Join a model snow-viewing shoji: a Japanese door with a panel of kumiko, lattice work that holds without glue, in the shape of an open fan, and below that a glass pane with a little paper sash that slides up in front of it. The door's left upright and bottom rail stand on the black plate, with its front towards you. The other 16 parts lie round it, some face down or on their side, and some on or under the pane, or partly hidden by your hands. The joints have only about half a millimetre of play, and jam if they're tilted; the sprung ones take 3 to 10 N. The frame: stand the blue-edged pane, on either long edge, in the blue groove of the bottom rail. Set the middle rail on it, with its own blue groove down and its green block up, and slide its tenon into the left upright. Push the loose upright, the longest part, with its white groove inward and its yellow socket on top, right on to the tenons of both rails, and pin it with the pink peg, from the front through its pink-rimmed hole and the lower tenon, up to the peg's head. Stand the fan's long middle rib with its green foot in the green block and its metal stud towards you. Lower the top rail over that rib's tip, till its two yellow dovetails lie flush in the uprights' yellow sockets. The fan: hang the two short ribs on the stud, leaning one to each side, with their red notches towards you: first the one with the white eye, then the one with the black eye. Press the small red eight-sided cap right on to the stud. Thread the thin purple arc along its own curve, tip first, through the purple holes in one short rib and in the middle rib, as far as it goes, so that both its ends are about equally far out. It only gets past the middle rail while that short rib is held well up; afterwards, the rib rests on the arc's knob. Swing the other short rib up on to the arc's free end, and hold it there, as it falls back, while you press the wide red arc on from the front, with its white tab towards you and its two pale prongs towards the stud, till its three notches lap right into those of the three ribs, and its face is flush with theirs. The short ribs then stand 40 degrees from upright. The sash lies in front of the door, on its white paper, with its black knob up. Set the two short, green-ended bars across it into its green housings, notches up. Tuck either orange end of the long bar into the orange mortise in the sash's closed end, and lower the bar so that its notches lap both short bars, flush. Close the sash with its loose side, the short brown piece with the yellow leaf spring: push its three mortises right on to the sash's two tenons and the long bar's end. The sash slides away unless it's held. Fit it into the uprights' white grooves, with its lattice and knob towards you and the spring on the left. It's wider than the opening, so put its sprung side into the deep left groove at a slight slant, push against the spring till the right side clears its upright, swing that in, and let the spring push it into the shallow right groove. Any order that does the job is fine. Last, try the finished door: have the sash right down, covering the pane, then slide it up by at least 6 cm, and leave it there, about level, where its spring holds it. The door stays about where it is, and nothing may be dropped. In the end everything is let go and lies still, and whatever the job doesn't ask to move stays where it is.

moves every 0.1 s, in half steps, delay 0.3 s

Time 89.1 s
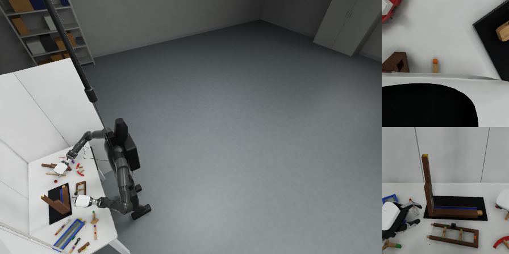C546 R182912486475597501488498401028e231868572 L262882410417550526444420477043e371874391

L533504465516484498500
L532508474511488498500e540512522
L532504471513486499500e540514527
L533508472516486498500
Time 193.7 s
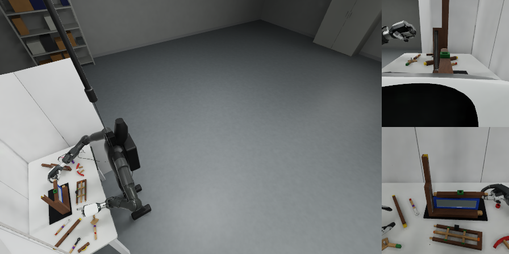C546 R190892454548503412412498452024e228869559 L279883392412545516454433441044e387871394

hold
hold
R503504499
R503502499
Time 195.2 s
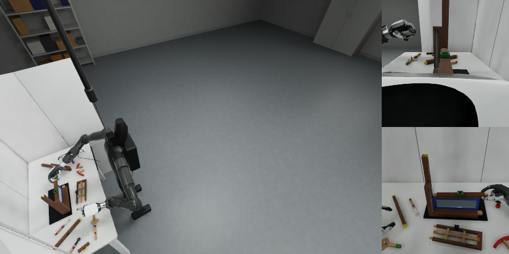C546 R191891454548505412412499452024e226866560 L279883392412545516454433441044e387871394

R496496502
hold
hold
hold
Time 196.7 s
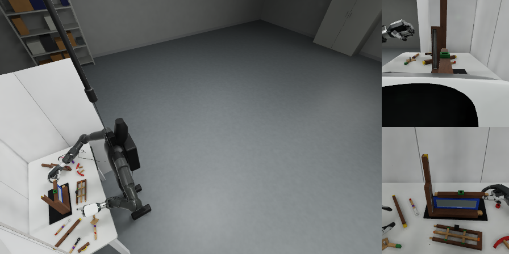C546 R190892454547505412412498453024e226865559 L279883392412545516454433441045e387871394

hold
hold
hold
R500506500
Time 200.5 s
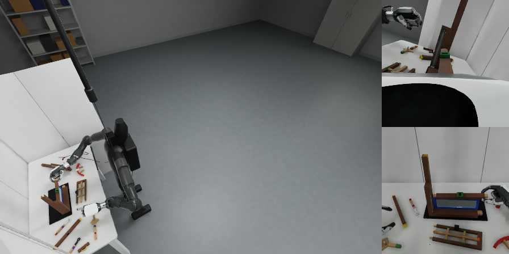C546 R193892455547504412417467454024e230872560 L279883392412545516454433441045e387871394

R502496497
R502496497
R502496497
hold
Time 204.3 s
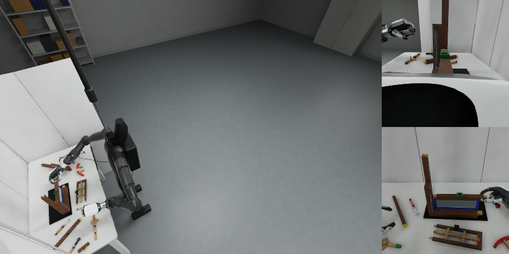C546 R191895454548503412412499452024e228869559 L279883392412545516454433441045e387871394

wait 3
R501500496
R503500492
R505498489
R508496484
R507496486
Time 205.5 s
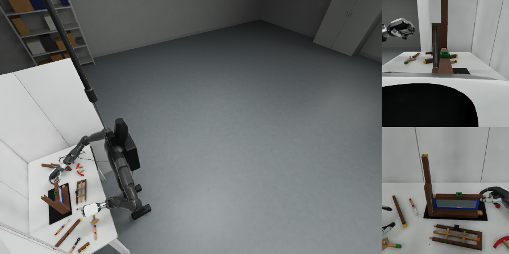C546 R192895452547504412412499453024e227869557 L279883392412545516454433441045e387871394

R503496495
R503496495
R503496495
R503496495
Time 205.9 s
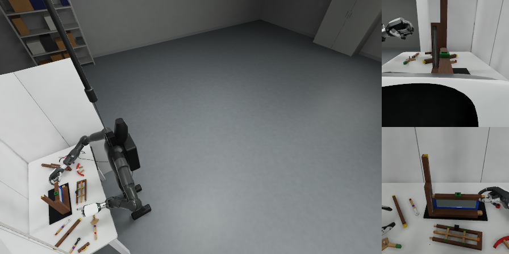C546 R192896451547504412412499453024e227868557 L279883392412545516454433441045e387871394

R503496495
R502496497
R502496497
R502498497
R502498497
R502498497
R502498497
R502498497
R502498497
R502498497
R504498498
R505500496
R504500493
R507502490498500499490
R510504485
R512506482497500498490
R516508477
R515506478e500500483
R515506481e497498486
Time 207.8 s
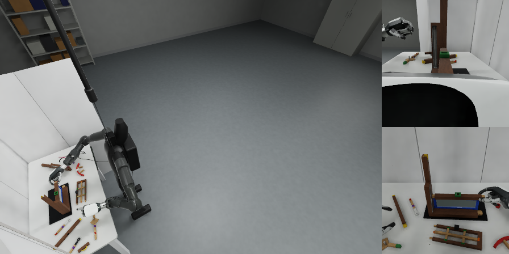C546 R192896451546504412411499453024e227868556 L279883392412545516454433441045e387871394

R516502484
R516502484
R516502484
R514502486
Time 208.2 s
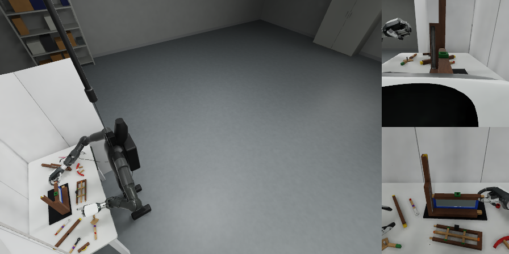C546 R192896450545503411411499455024e227868556 L279883392412545516454433441045e387871394

R514502486
R517502485
R516502487
R514502486
R517502485
R517502485
R516502487
R514502490
R511500495
R507498500
R504498505
R504498505
R504500505
R503502507
R503502507
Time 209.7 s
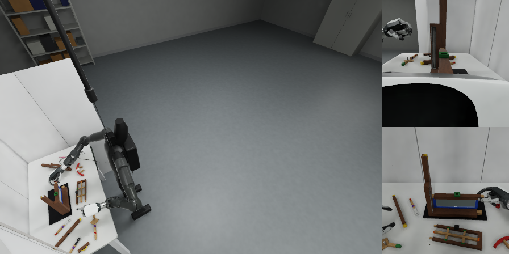C546 R192895450546502411411498454024e227868556 L279883392412545516454433441045e387871394

R503502507
R504504505
R502504504
R502504504
R501506503
R501506503
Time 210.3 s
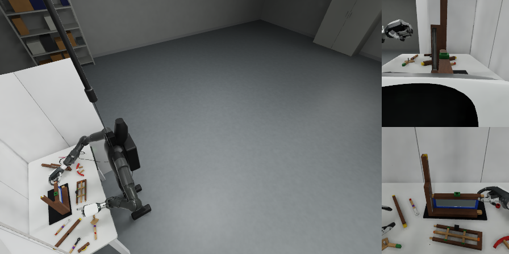C546 R192895450547502412412498453024e227867556 L279883392412545516454433441045e387871394

R501504503
hold
R501504496500498500490
R502506489
R503506488497500501490
R506506484
R506504484
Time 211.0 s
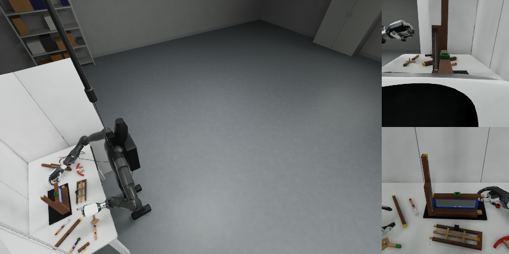C546 R192895450548501412412499452024e227868555 L279883392412545516454433441046e387871394

R506506484498502499490
R501504491
R502502494
R502502494
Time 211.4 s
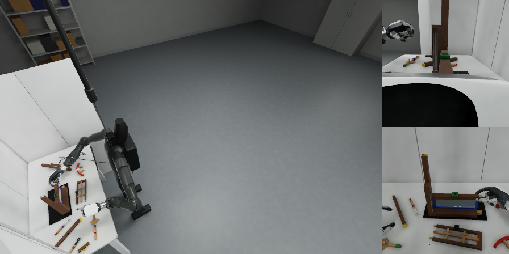C546 R194896448548500412412499452024e227869554 L279883392412545516454433441046e387871394

R502502494
R503502492
R503502492
R502502494
R502502494
R502502494
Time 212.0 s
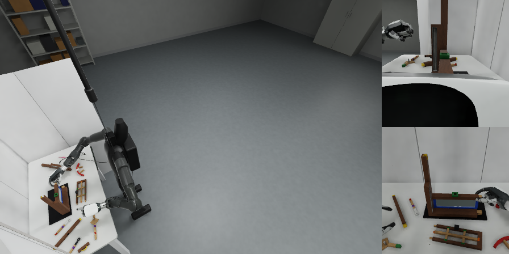C546 R193896448547500412412499453024e227869554 L279883392412545516454433441046e387871394

R504502493
R504502493
R503500495
R504500493
R504500493497500501514
R504500493497500501505
R503502495
R503502495
R503502495
R503502495
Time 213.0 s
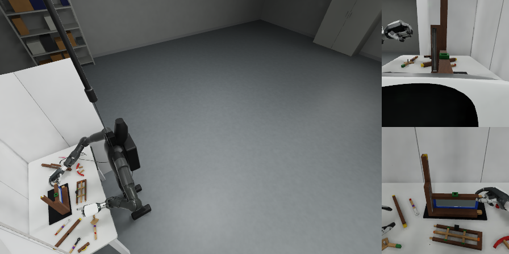C546 R193896448547499412412498453024e227869554 L279883392412545516454433441046e387871394

R502500501503498499516
R499500504503498499516
R496500507503500499510
R487500508502504501505
R483500518502504501505
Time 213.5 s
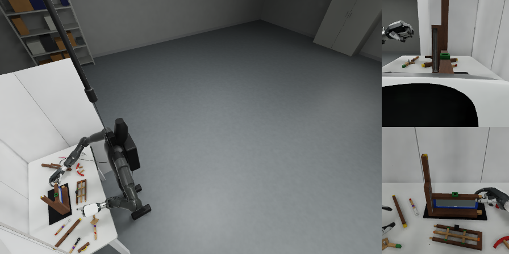C546 R195896447549499413413499451033e227869554 L279883392412545516454433441046e387871394

R478500529
R474500535
R472500534
R475502529
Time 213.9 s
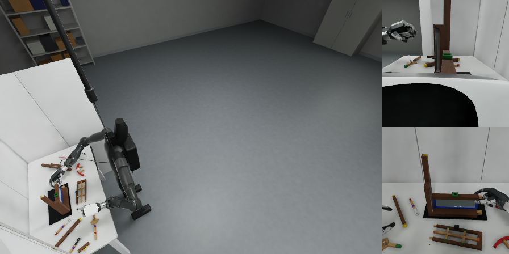C546 R195896448549500413413499451034e227869554 L279883392412545516454433441046e387871394

R477502528
R474504528
R474504528
R475500526
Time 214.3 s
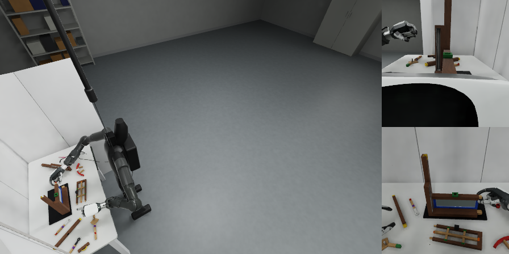C546 R193896451550500413413499450035e227868557 L279883392412545516454433441046e387871394

R479498520
R482498517
R484500513
R485498512
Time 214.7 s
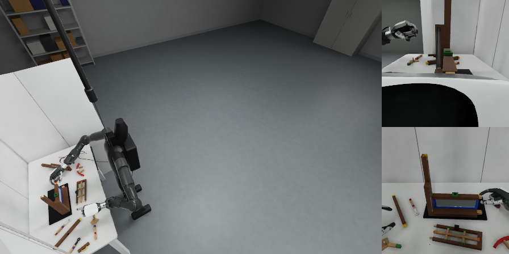C546 R192897454549500413413499451035e227868558 L279883392412545516454433441046e387871394

R485498512
R483498510
R487498508
R492500504
R496500502
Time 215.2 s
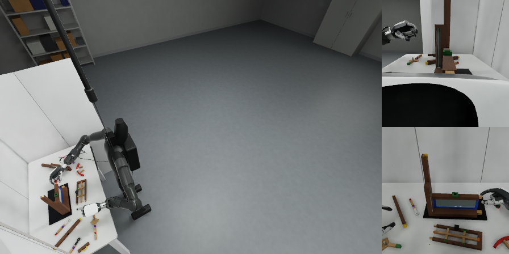C546 R191897455549500413413499451035e227868559 L279883392412545516454433441046e387871394

hold
hold
hold
R484494523510498507500
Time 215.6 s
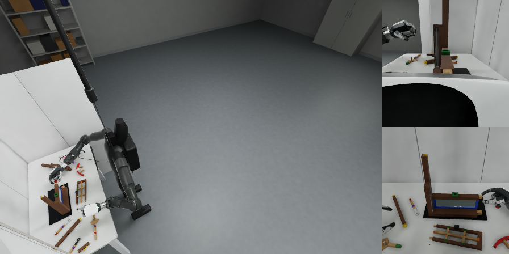C546 R190897456548501412412499452035e227866560 L279883392412545516454433441046e387871394

R467490545520494513500
R454480561527494521500
R451470561528496523500
R470476540518496517500
R477474538518496517500
R476476546522494522500
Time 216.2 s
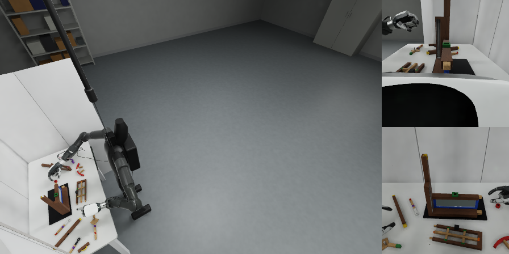C546 R183894466549518415414498449035e225859565 L279883392412545516454433441046e387871394

R478478536515496517500
R477472538515496517500
R479472546520492523500
R475462551521492529500
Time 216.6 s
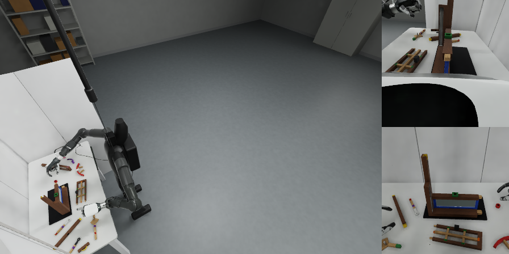C546 R178890474548533418415493448035e224851570 L279883392412545516454433441046e387871394

R474458550520494531500
R484466542520492531500
R487470537519490529500
R490474532519488529500
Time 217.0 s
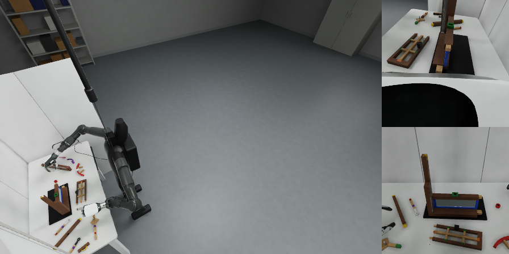C546 R173884483544551426419487442035e224843575 L279883392412545516454433441046e387871394

R492474530518488531500
R495478525516488530500
R497482522516488530500
R498488518517486528500
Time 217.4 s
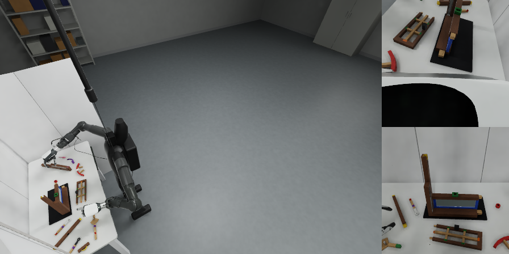C546 R171880491536569437427479435035e225837579 L279883392412545516454433441046e387871394

R500492514515484527500
R499498512515484527500
R499502512517484528500
R501508510517484528500
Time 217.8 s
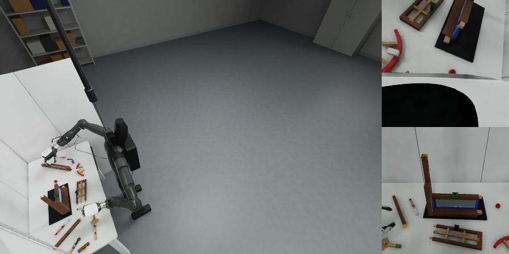C546 R170878495527581448439473426035e226833582 L279883392412545516454433441046e387871394

R501510510517484526500
R501518510518484524500
R497522508519482525500
R496530509519484525500
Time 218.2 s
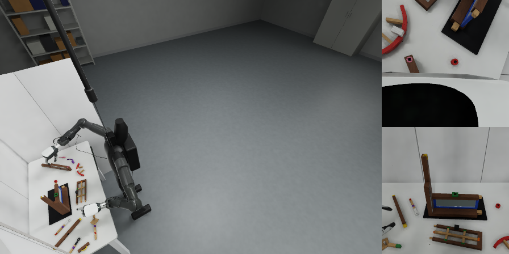C546 R170879497515591461453472417035e226832583 L279883392412545516454433441046e387871394

R492536512520486523500
R489544512522486522500
R487550515523486523500
R479556520523488523500
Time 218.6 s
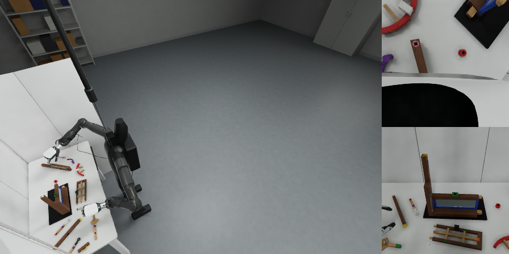C546 R168884500502597474467476409035e226832582 L279883392412545516454433441046e387871394

R476562525524490521500
R472564527524492518500
R476558525520494516500
R479548520515496513500
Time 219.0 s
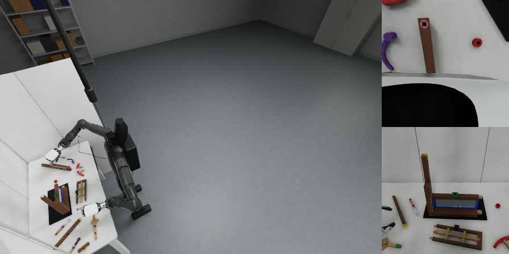C546 R164893504487599489478487403036e225834580 L279883392412545516454433441046e387871394

R487534513512498508500
R490530508508500506500
R492528504506498506500e499524494
R495528504505498503500e501524496
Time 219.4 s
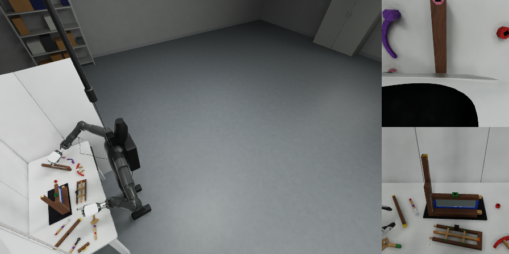C546 R160902508479598500481496402036e224838578 L279883392412545516454433441046e387871394

R498524503
R497518501503498502500
R496518499
R497518498502498504500
